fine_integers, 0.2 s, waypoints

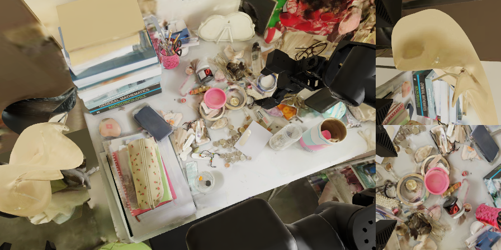R 408 -327 149, 30 33 -90, 78 -62 4, 100. L 260 452 217, 89 -36 -28, -36 -93 4, 108. Camera 168 38 991, 25 -11 -96, -41 -91 0
40798,-32663,14891,-26112,-12786,-6381,10019,26020,45166,21692,22892,-3907,17092,10780

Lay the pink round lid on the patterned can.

46272,-25245,7891,-24033,-18295,-3650,9993,26020,45166,21692,22892,-3907,17092,10780
